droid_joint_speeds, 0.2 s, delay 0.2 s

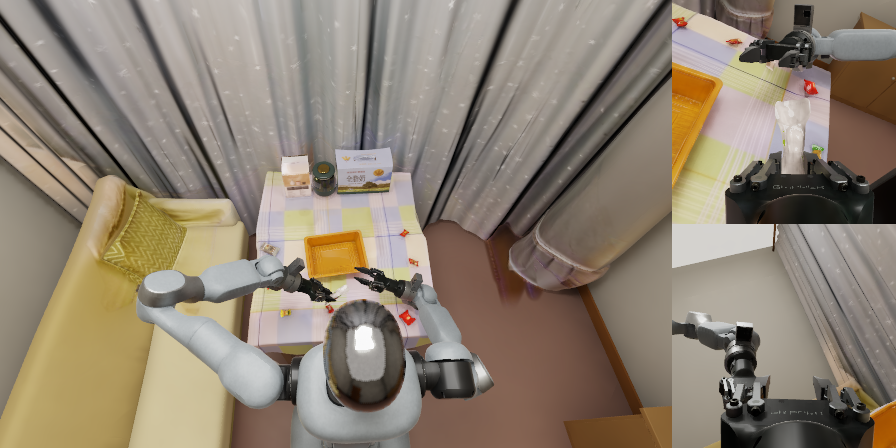R joints -63 64 9 73 54 5 -75, 414 -49 191, 25 91 34, 91 -11 -39, 51. L joints -31 -34 104 -109 -78 15 30, 338 45 149, -9 -72 -69, -93 -19 32, 25. Camera -125 44 1415, 53 -2 -85, -5 -100 -1

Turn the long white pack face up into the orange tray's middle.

[0.10, -0.10, -0.29, 0.07, 0.17, 0.10, 0.22, 0.50, 0.61, -0.31, -0.59, 1.03, -0.19, -0.48, 1.07, 0.94]
